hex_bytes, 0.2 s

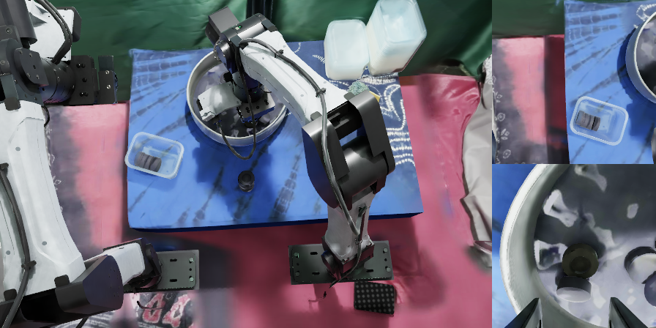R -2 770 359, 1 100 -1, -41 1 91, 42. L -266 563 311, -1 89 46, 100 -1 3, 98. Camera 869, -1 95 30, 100 1 0

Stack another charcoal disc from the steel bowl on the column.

7EE85E9307F07FB802920800800800800800800000
